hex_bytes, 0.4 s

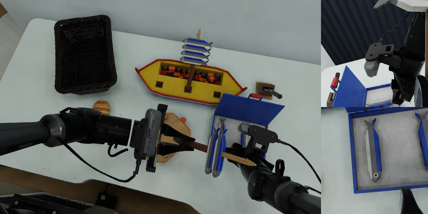R 229 727 150, 5 88 48, 94 12 -32, 30. L 60 536 125, 97 18 -13, -19 33 -92, 14. Camera 823, 0 93 37, 100 0 0

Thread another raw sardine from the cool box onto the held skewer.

8028F58F27D78F46ACAEF8C38A484D84C8175BCFFF
